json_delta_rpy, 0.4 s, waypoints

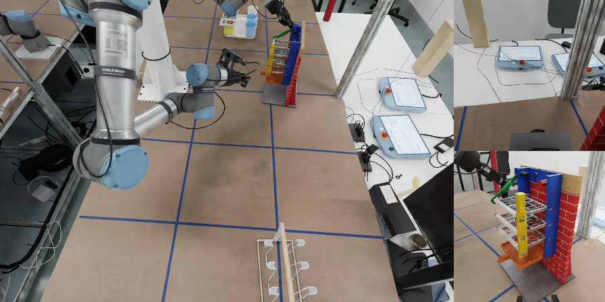R 440 -236 276, 58 65 -50, 74 -67 0, 32. L 681 196 286, 75 -13 -65, -16 -99 1, 24. Camera 403 -1124 972, -2 58 -82, 100 6 1

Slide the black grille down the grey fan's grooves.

{"right": {"position": {"x": -0.1, "y": 0.1, "z": 0.2}}, "left": {"position": {"x": -0.1, "y": -0.8, "z": -3.0}, "grip": 0.04}}
